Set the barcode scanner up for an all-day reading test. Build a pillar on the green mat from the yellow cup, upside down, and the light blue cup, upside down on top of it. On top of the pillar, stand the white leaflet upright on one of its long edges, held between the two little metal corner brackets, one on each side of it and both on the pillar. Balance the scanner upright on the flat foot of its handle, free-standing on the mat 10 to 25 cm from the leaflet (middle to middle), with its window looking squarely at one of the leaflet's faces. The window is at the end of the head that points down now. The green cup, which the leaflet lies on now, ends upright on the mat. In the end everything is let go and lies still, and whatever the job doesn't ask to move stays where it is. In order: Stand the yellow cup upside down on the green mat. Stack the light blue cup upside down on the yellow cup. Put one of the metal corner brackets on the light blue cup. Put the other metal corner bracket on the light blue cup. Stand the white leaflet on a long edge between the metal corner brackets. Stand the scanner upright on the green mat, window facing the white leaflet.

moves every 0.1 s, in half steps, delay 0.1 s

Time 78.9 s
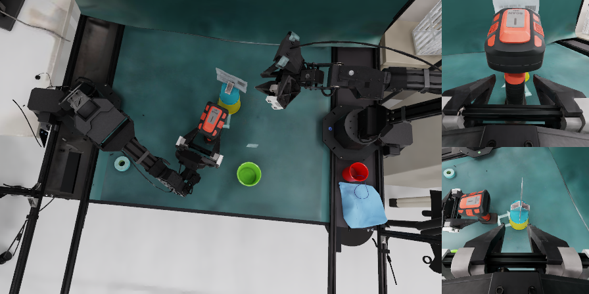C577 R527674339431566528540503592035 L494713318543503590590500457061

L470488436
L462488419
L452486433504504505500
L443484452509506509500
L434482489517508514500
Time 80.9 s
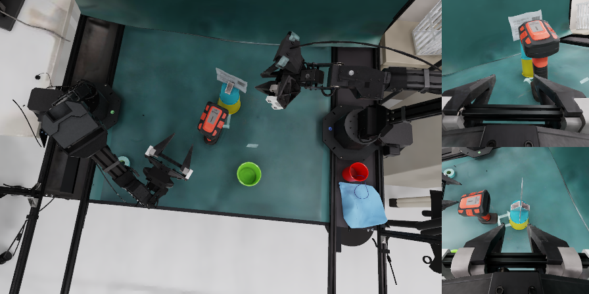C577 R527674339431566528540503592035 L472707308550496586586517451061

hold
hold
hold
hold
hold
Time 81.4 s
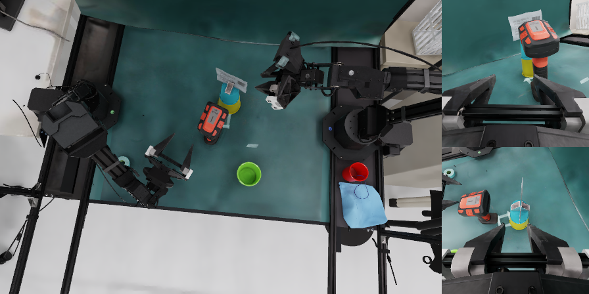C577 R527674339431566528540503592035 L472707308550496586586518451061

hold
hold
hold
hold
hold
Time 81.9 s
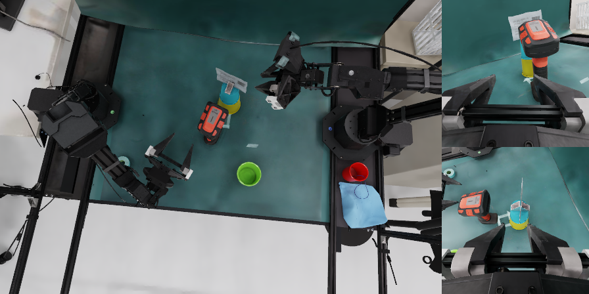C577 R527674339431566528540503592035 L472707308550496586585518451061

done
